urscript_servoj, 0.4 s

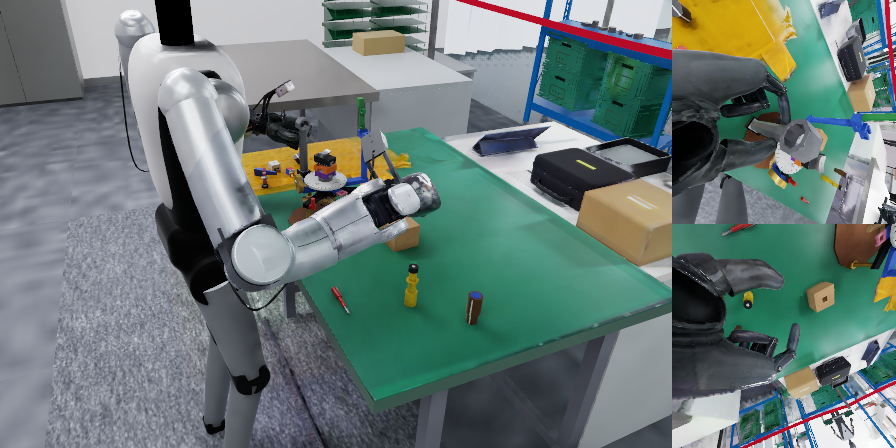R joints -8 -43 2 -99 -1 31 1, 399 -320 245, 13 71 -70, 98 -1 17, 49, tips 80 126 74, 41 142 146, 26 99 68, 2 107 72, -20 113 68. L joints -5 22 -20 -99 18 -9 12, 382 157 209, 12 -98 -18, -99 -11 -5, 21, tips 48 -126 84, 6 -127 145, -8 -97 68, -29 -99 69, -49 -97 67. Camera -161 -1176 768, 38 77 -51, 90 -44 0
servoj([-0.1449, -0.7526, 0.0344, -1.7229, -0.0199, 0.5490, 0.0099]) # right
rq_move(134) # right
set_thumb([0.080, 0.126, 0.074]) # right
set_index([0.041, 0.142, 0.146]) # right
set_middle([0.026, 0.099, 0.068]) # right
set_ring([0.002, 0.107, 0.072]) # right
set_little([-0.020, 0.113, 0.068]) # right
servoj([-0.0908, 0.3855, -0.3483, -1.7329, 0.3212, -0.1506, 0.2080]) # left
rq_move(199) # left
set_thumb([0.048, -0.126, 0.084]) # left
set_index([0.006, -0.127, 0.145]) # left
set_middle([-0.008, -0.097, 0.068]) # left
set_ring([-0.029, -0.099, 0.069]) # left
set_little([-0.049, -0.097, 0.067]) # left

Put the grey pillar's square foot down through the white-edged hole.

rq_move(124) # right
set_thumb([0.079, 0.127, 0.073]) # right
set_index([0.041, 0.141, 0.146]) # right
set_ring([0.002, 0.107, 0.071]) # right
servoj([-0.0899, 0.3833, -0.3476, -1.7260, 0.3260, -0.1544, 0.1955]) # left
rq_move(161) # left
set_thumb([0.051, -0.124, 0.090]) # left
set_index([0.006, -0.131, 0.147]) # left
